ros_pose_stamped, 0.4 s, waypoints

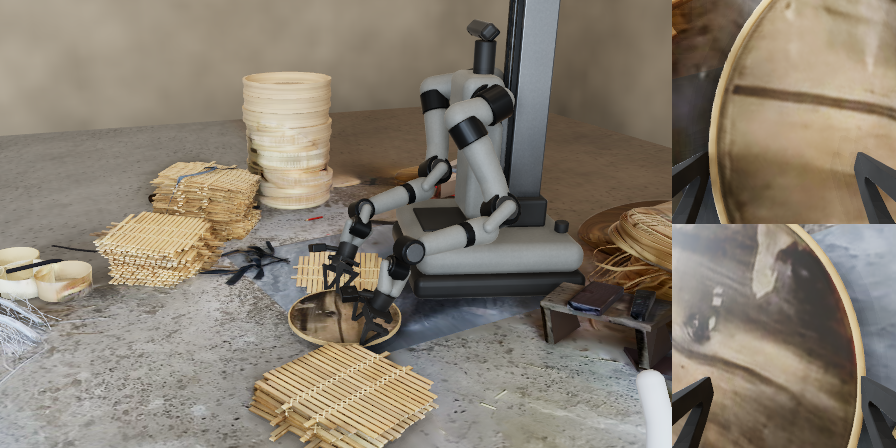R 467 181 61, 37 44 -82, 30 -89 -34, 90. L 411 398 47, 49 -14 -86, 14 -96 24, 90. Base. Camera 561 1964 908, -5 -94 -34, -100 6 0
right_pose: {position: {x: 0.4670, y: 0.1812, z: 0.0611}, orientation: {x: -0.947, y: -0.113, z: -0.218, w: 0.204}}
right_gripper: {position: 0.0900}
left_pose: {position: {x: 0.4113, y: 0.3982, z: 0.0465}, orientation: {x: 0.959, y: 0.097, z: 0.248, w: 0.098}}
left_gripper: {position: 0.0900}
base: {forward: 0.0000, left: 0.0000, turn_left: 0.000}

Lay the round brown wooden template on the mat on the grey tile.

right_pose: {position: {x: 0.4559, y: 0.2001, z: 0.0745}, orientation: {x: -0.943, y: -0.116, z: -0.209, w: 0.233}}
right_gripper: {position: 0.0893}
left_pose: {position: {x: 0.4182, y: 0.3734, z: 0.0584}, orientation: {x: 0.954, y: 0.092, z: 0.253, w: 0.130}}
left_gripper: {position: 0.0891}
